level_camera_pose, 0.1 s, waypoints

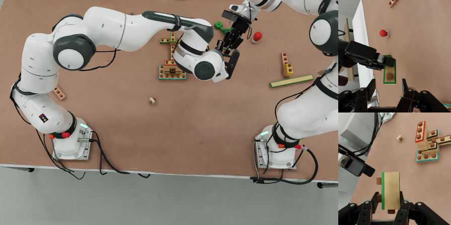R 273 930 680, -45 65 -61, -21 59 78, 44. L 231 886 643, 33 65 68, -23 76 -61, 56. Camera 1138, -1 93 36, 100 1 0
R568733420455565439479559578044 L558722411533565568477576439056

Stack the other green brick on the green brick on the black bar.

R567732422453566442483558580003 L557721411532566568477575438055
